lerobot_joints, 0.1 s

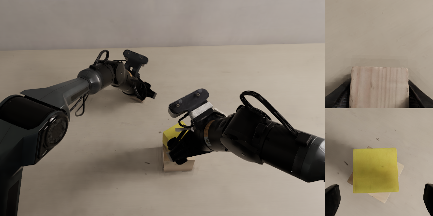R joints 50 82 -54 -13 39 23, 257 -68 171, 42 25 -87, 52 -85 0, 95. L joints -26 135 -97 -12 29 18, 508 70 31, 43 -25 -87, -50 -86 1, 54. Camera -8 0 684, 56 -1 -83, -1 -100 0
{"right_j1.pos": 49.9, "right_j2.pos": 81.8, "right_j3.pos": -54.4, "right_j4.pos": -13.0, "right_j5.pos": 39.2, "right_j6.pos": 23.5, "right_grip.pos": 95, "left_j1.pos": -25.9, "left_j2.pos": 134.9, "left_j3.pos": -97.5, "left_j4.pos": -12.0, "left_j5.pos": 28.8, "left_j6.pos": 17.6, "left_grip.pos": 54}

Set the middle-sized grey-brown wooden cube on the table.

{"right_j1.pos": 49.7, "right_j2.pos": 86.4, "right_j3.pos": -53.8, "right_j4.pos": -13.7, "right_j5.pos": 34.0, "right_j6.pos": 23.8, "right_grip.pos": 96, "left_j1.pos": -25.5, "left_j2.pos": 132.4, "left_j3.pos": -96.0, "left_j4.pos": -12.3, "left_j5.pos": 30.0, "left_j6.pos": 18.4, "left_grip.pos": 86}
